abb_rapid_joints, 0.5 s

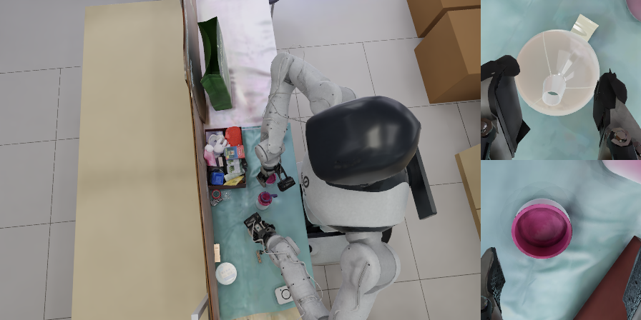R joints -48 -32 6 -125 -68 -40 52, 181 -118 118, -6 29 -95, 89 45 8, 87. L joints 51 -40 0 -111 50 14 -30, 253 90 85, 29 -46 -84, -85 -53 -1, 46. Camera 342 167 1489, -3 -27 -96, -99 10 0
T_ROB_R: MoveAbsJ [-47.9,-32.3,6.2,-124.7,-68.4,-40.2,52.0], vmax, fine, tool0;
T_ROB_R: g_MoveTo 86.8;
T_ROB_L: MoveAbsJ [50.9,-39.7,0.0,-111.2,49.6,13.9,-30.2], vmax, fine, tool0;
T_ROB_L: g_MoveTo 46.0;

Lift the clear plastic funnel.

T_ROB_R: g_MoveTo 88.1;
T_ROB_L: MoveAbsJ [51.0,-39.8,-0.1,-111.2,49.5,14.2,-30.2], vmax, fine, tool0;
T_ROB_L: g_MoveTo 0.3;
